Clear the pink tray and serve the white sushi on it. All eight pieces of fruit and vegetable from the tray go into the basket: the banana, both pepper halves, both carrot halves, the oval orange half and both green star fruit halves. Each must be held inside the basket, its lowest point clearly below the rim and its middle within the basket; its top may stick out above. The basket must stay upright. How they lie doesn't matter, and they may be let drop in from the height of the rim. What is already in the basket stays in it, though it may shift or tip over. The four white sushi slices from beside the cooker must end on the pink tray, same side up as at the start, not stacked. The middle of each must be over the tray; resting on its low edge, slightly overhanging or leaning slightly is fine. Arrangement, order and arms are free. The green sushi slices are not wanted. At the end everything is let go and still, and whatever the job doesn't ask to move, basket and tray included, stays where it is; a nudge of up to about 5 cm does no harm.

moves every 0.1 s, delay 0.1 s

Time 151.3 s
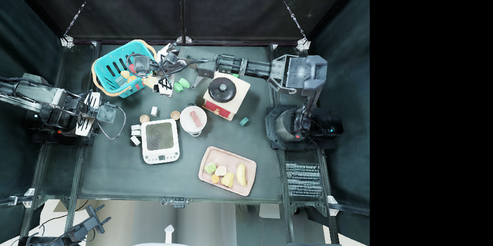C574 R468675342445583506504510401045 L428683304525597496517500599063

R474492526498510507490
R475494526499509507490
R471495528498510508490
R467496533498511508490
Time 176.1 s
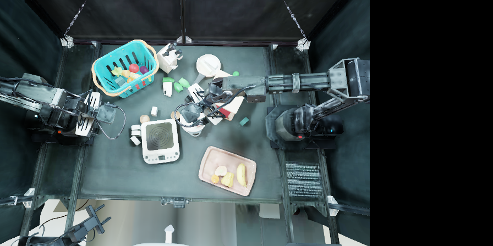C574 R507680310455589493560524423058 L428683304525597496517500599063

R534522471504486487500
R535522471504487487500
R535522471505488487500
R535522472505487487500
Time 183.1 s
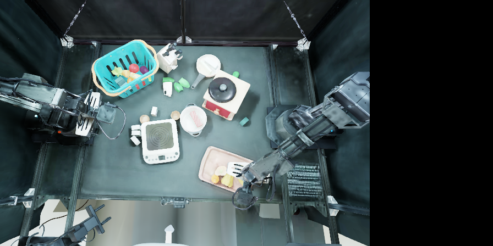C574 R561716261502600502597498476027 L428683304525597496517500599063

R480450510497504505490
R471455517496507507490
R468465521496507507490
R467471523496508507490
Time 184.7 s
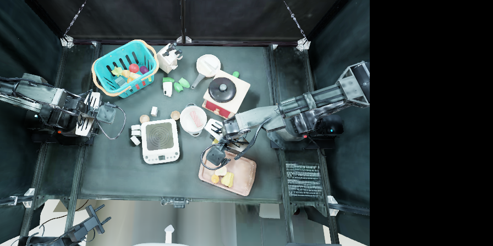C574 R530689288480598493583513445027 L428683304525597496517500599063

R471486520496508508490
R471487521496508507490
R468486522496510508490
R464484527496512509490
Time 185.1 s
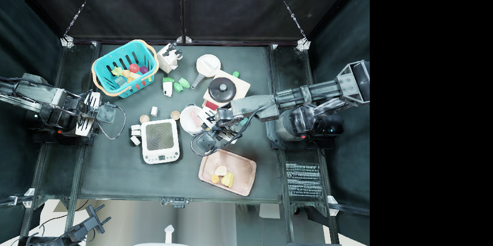C574 R521685295471595492575517436027 L428683304525597496517500599063

R471486521497509508490
R471486521496509508490
R468486523495510508490
R464485528495512510490
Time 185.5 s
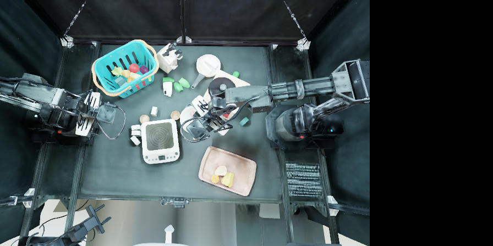C574 R512682303463592492566520427027 L428683304525597496517500599063

R473487522497509508490
R472487521497509508490
R468485523496510509490
R463484529495513510490
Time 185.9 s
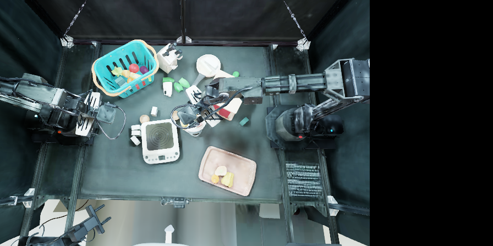C574 R504680310455589492556522420027 L428683304525597496517500599063

R473486523497510508490
R473486522497509508490
R469484524496510509490
R464483530495513511490
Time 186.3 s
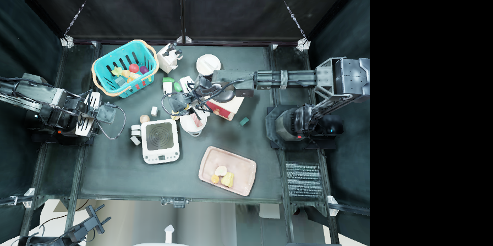C574 R495678317448585494545522413027 L428683304525597496517500599063

R473485524497510509490
R473485523497509508490
R469484524497510509490
R464483530495512511490
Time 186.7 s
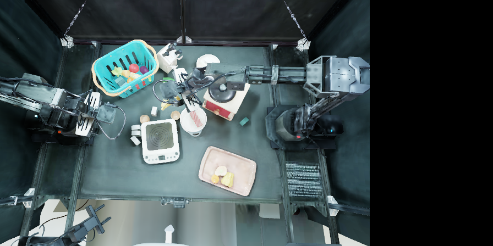C574 R486676325441581497533521408027 L428683304525597496517500599063

R473485525497510509490
R473485525497510509490
R469484526497510509490
R465483530496512510490
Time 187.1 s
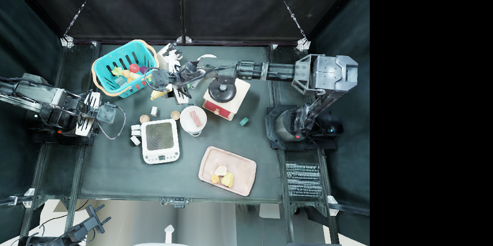C574 R477674333435576501520519404027 L428683304525597496517500599063

R473483526497510509490
R473483527498509509490
R469484529498510510490
R465484533497511511490
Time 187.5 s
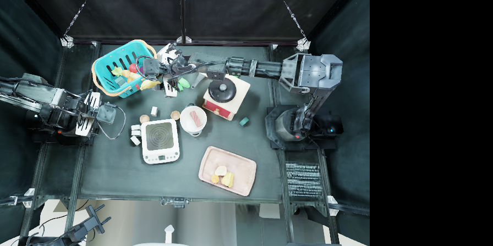C574 R468673341430571506508516402027 L428683304525597496517500599063

R474484527498509509490
R473484527498508509490
R470485529498509509490
R466486533498510510490
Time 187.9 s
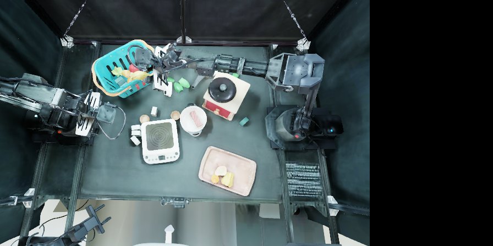C574 R458674349426566511496512401027 L428683304525597496517500599063

R475485527499508508490
R475487528499508508490
R471487529498509509490
R467490533498509510490
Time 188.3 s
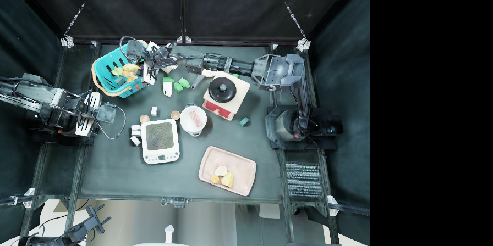C574 R449675357424563516485508401027 L428683304525597496517500599063

R476488528500507509490
R479490526500507508490
R479493524500507508490
R479494523500506508490
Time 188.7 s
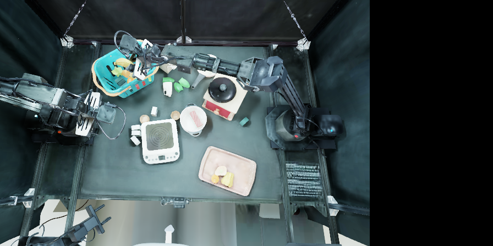C574 R441679365422559521477504403027 L428683304525597496517500599063

R482492521500505508490
R489486516501504507490
R492485514501504506490
R493486511501503506490
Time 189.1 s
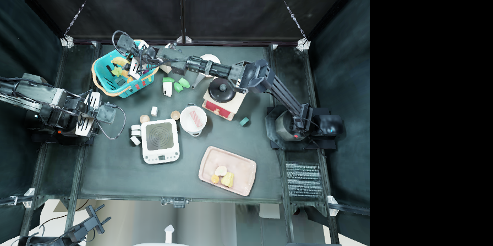C574 R436684369421557524472501404027 L428683304525597496517500599063

R493486510501502506490
R494485509501502506490
R495484510501503506490
R495484510501503506490
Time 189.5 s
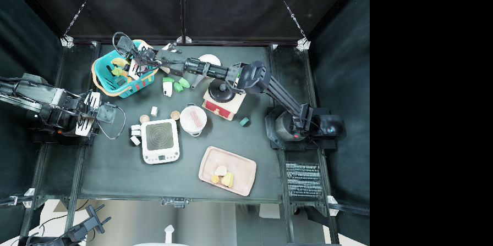C574 R434688371421556525470500405027 L428683304525597496517500599063

R495483510502502506490
R495483509502502505490
R496481507501502505523
R497478507501501505523
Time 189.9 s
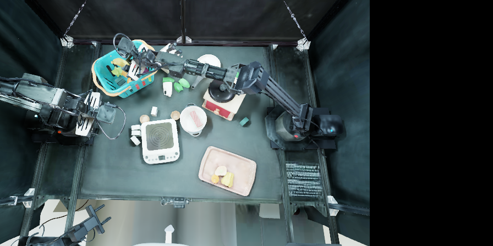C574 R434690372421555527468500405028 L428683304525597496517500599063

R497476506502501505519
R498477507502501505500
R498478506502501504500
R498478506501501504500
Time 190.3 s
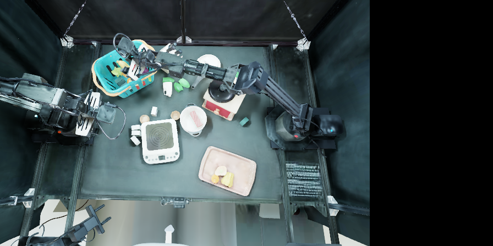C574 R433690372421555527468500405048 L428683304525597496517500599063

R499480505501501503500
R499484504501500503500
R500488502
R499488500
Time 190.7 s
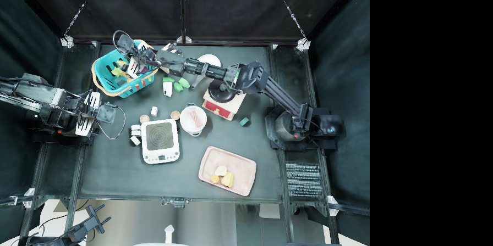C574 R433688373420553528467499406048 L428683304525597496517500599063

R500490500
R499490500
R500493500
R500497500
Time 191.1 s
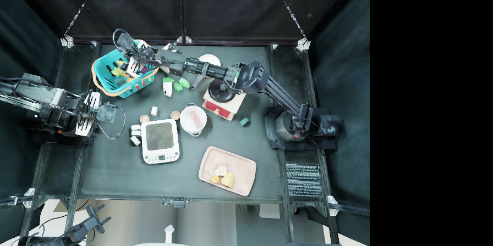C574 R433686373419552528467499406048 L428683304525597496517500599063

R500498499
hold
R501502500
hold
hold
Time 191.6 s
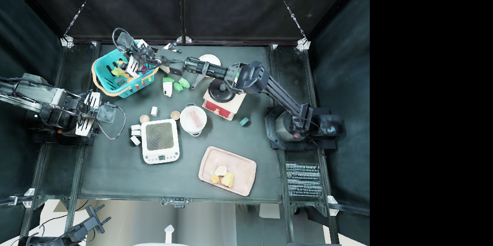C574 R433684373419551528467499405048 L428683304525597496517500599063

R500502500
R501503500
R500503500
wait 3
R509491490500499498500
R517480481500497496500
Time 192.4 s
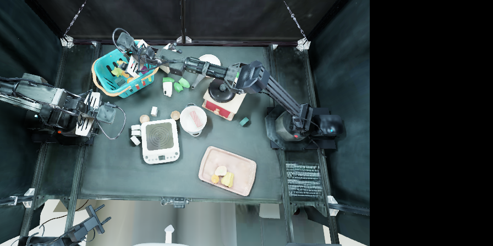C574 R433685373419552528467500405048 L428683304525597496517500599063

R524478471501495494500
R525482466502494494500
R526492461501493493500
R517497470500495495500
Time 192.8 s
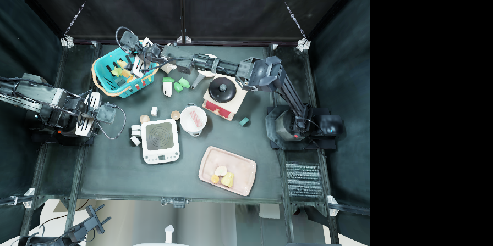C574 R442678367421556525471503404048 L428683304525597496517500599063

R518500471500495495500
R522503469501494493500
R527504465501493492500
R519503471501494494500
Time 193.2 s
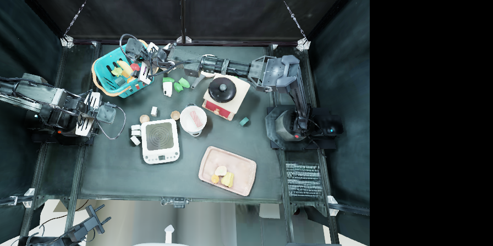C574 R449676358424561521477506403048 L428683304525597496517500599063

R519506469500494493500
R523510468500494491500
R527509464501493490500
R520508471501494493500
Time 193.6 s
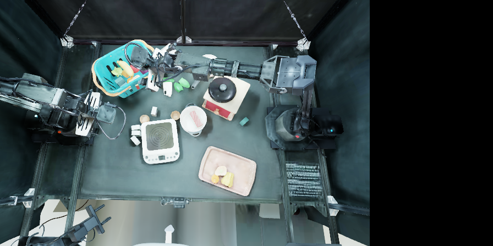C574 R457675349427567517484508402048 L428683304525597496517500599063

R520510470501493492500
R523513469501492491500
R528514466501492489500
R520512472500494492500
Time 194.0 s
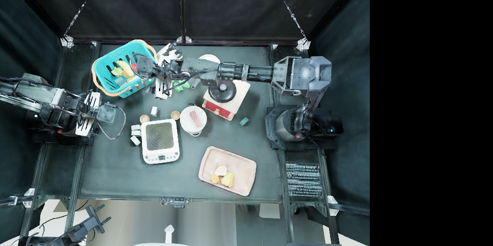C574 R465676340432572513492510401048 L428683304525597496517500599063

R520513470501493491500
R524515469501492490500
R528516465501491488500
R520514472501493491500
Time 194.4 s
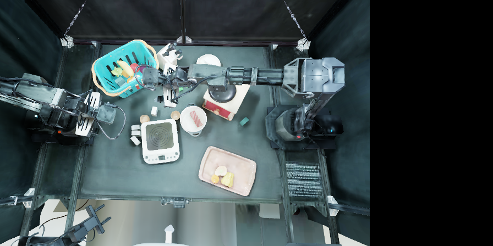C574 R473677331438578509500512401048 L428683304525597496517500599063

R520515472501493491500
R525518471501493489500
R529518467502491488500
R521517472501493490500
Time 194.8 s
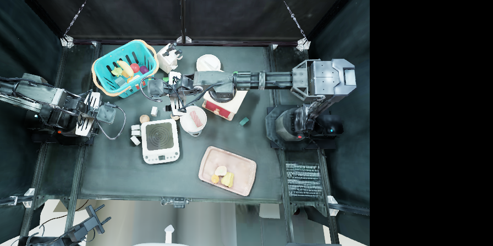C574 R481678322445583506509513401048 L428683304525597496517500599063

R522517472501493490500
R525519470501492489500
R529519466502491488500
R522517473501493490500
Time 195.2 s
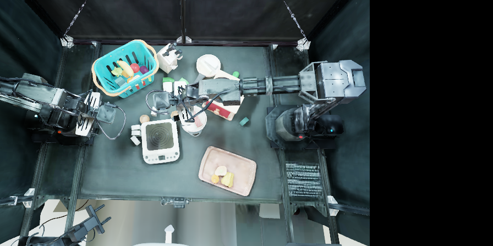C574 R489680313452588503518513403048 L428683304525597496517500599063

R522516472501493490500
R526519472502493489500
R530520468502492488500
R522517473501493490500
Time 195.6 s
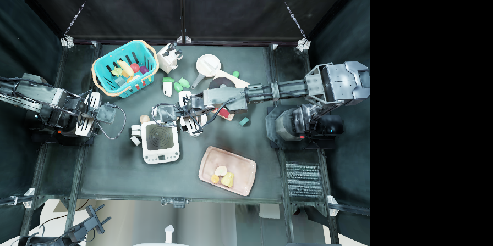C574 R496682304460592501527513405048 L428683304525597496517500599063

R523517474501493490500
R526518473502493489500
R531520468502492487500
R524517473501494490500
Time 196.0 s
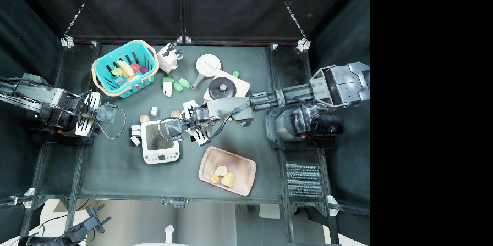C574 R504684296469595499536511407048 L428683304525597496517500599063

R525518474502494490500
R527518474502494490500
R531520468502493488500
R524517475502494490500
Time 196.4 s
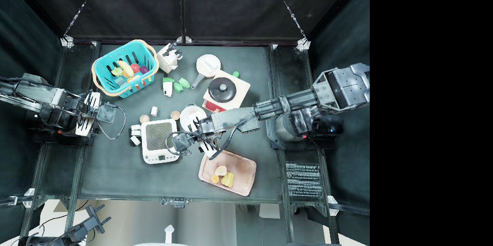C574 R512687287477597498544509410048 L428683304525597496517500599063

R525517475502495490500
R528518474502495490500
R533519468502493489500
R525517475502495491500
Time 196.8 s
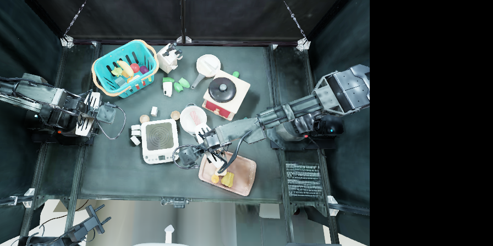C574 R520689278485599498550506413048 L428683304525597496517500599063

R526517476502495491500
R527518476503496491500
R528518474503495491500
R526518475502495491500
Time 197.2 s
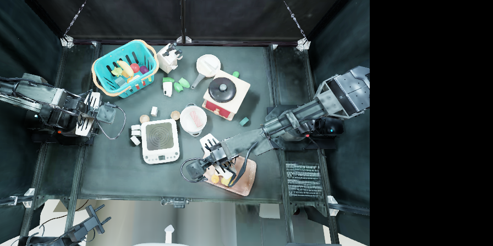C574 R528690270491600498555504416048 L428683304525597496517500599063

R522517481502496492500
R519517486503498493500
R517518488503498493500
R515517489503498493500
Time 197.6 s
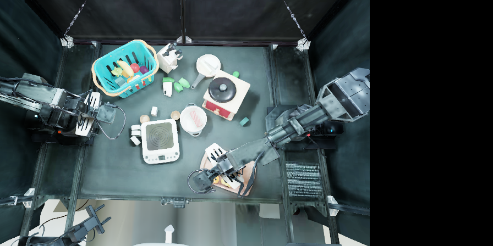C574 R533691263494600498558502418048 L428683304525597496517500599063

R513517492503498494500
R512518493503498494500
R512518493503499494500
R513519493503499494500
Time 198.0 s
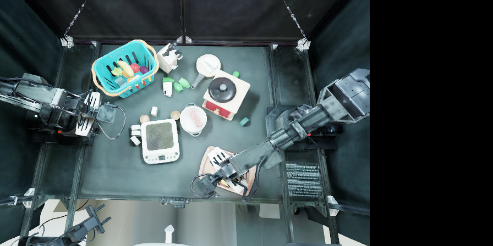C574 R536691261496600498559501419048 L428683304525597496517500599063

R512519494504499494500
R510519496504499494500
R509518498503499494500
R507517499503499495500
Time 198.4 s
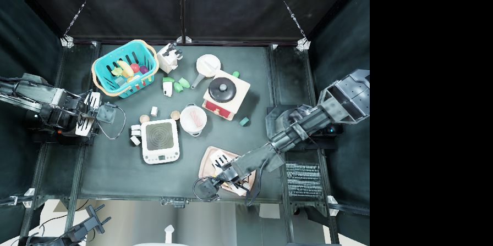C574 R537692259497600498560500420048 L428683304525597496517500599063

R506517500503499495500
R506516500503499495500
R506516499503499495500
R505512499503499496500
R503509500502499497500
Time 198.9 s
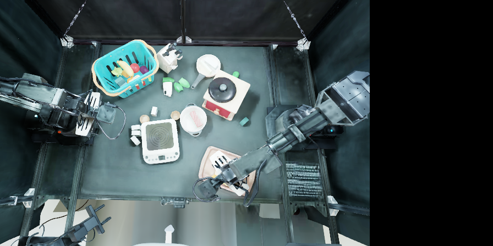C574 R538694259500600500560500420048 L428683304525597496517500599063

R502504500
hold
hold
hold
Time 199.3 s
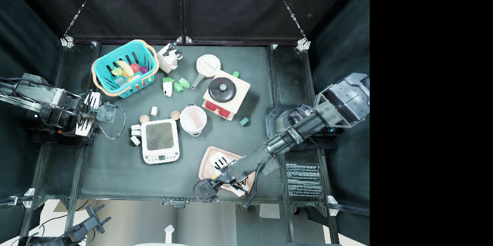C574 R539696259502600501560500420048 L428683304525597496517500599063

R489505491
R478510482
R480507484
R486514488
R490520492
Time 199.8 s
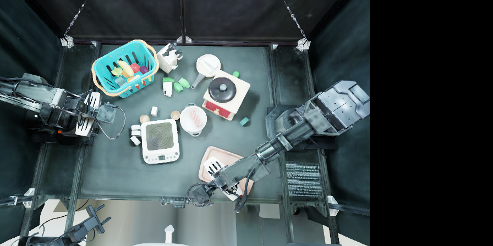C574 R534700255503600502561500420048 L428683304525597496517500599063

R493520493
R496518495
R499518497
R499517498
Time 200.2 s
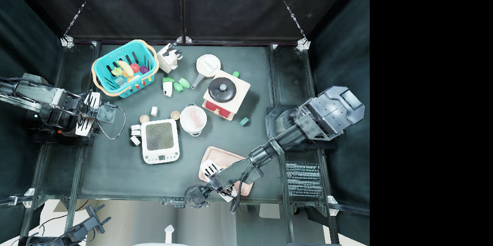C574 R532707254502600501561500420048 L428683304525597496517500599063

R500513499
R501510500
R500509500
R500508499
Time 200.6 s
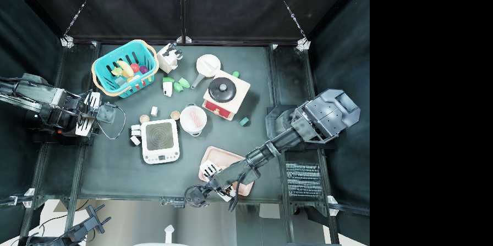C574 R532712253502600501561500420048 L428683304525597496517500599063

R500508499
R500507499
R501505499
R501503500
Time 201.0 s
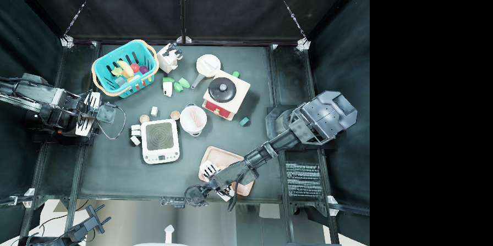C574 R532715253502600501561500420048 L428683304525597496517500599063

hold
hold
hold
R500499500500501501460
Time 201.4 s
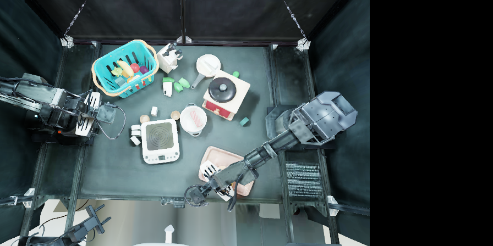C574 R532716254502600501561500420048 L428683304525597496517500599063

R500499499500501501460
R500498499500500501465
R500498499500499501470
R500498499499499500470
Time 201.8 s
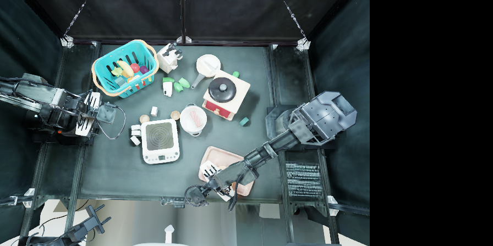C574 R532716253502600501560500420031 L428683304525597496517500599063

R500498499499500500470
hold
hold
hold
R499498500
hold
hold
hold
R499498500
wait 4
R500488501
R500475500
R494459505500501502490
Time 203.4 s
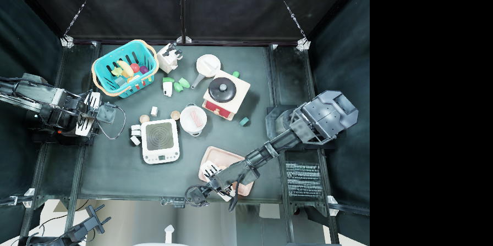C574 R533714253502600501560499420031 L428683304525597496517500599063

R488450509499502503490
R476451525499505506490
R466455539499508507490
R464466542499510508490
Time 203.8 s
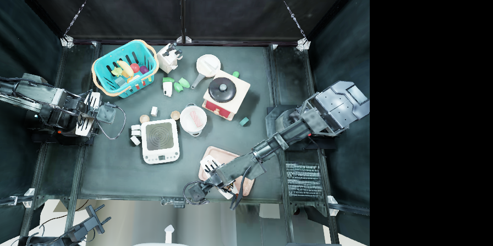C574 R529699258499600500558501418031 L428683304525597496517500599063

R467473538499509507490
R471478532499507507490
R479484522499505505490
R478485523499506505490
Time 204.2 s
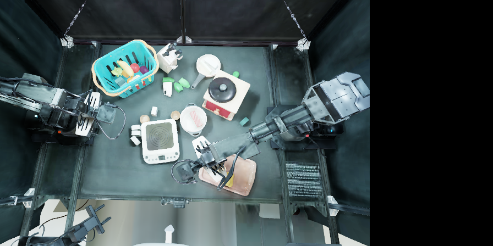C574 R520690271492600500550504413031 L428683304525597496517500599063

R475485526499506506490
R472483532499508507490
R477486526499506506490
R476486525499506507490
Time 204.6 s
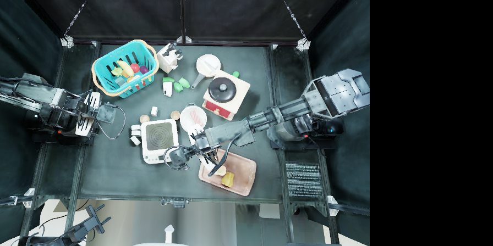C574 R513686280487599500543505410031 L428683304525597496517500599063

R474486527499507507490
R471484533499509508490
R476487527499507507490
R476489527499507507490
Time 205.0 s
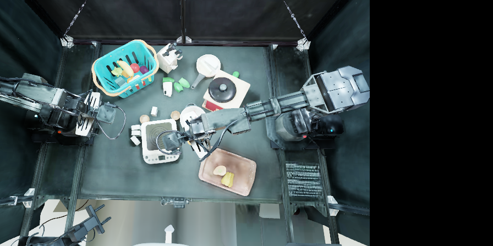C574 R506682289480598500535507407031 L428683304525597496517500599063

R474489528499507507490
R470488533499509508490
R476492527499507506490
R476495527499507505490
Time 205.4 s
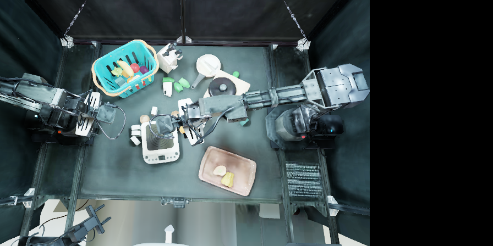C574 R499678298472596501527509404031 L428683304525597496517500599063

R473495528499508505490
R469494534499509507490
R476497529499508505490
R476496528499508506490
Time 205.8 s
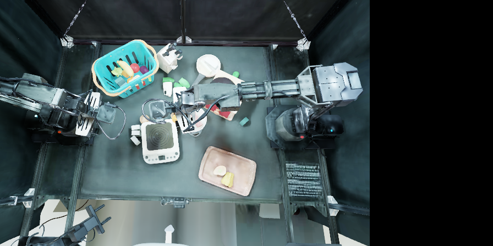C574 R492675307466594502519509402031 L428683304525597496517500599063

R473496530499508506490
R470495534498509507490
R476497528499508505490
R476497529499508505490
